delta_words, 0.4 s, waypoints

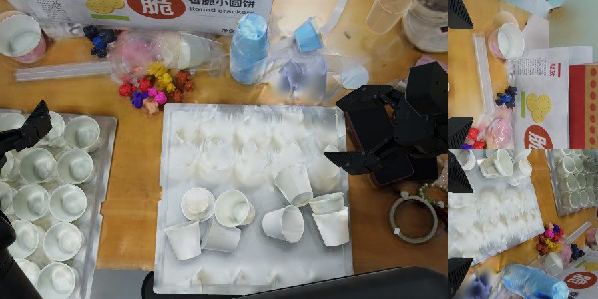R 180 639 190, -65 75 14, 29 7 95, 86. L -361 663 256, 9 60 80, 100 -2 -9, 108. Camera 798, 0 97 24, 100 0 0

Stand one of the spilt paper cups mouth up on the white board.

R left 85 down 5 near 51 tipnear 7 ccw 28 tipright 5
